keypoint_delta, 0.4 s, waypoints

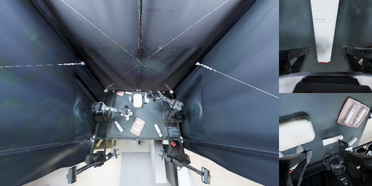R 71 990 358, -39 88 -28, -11 -35 -93, 60. L -154 1177 208, 1 100 -1, 100 -1 3, 60. Camera 1254, 2 90 44, 100 -2 0

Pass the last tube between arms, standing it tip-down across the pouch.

R500500500500501504500498496 L500556494501502500492500502
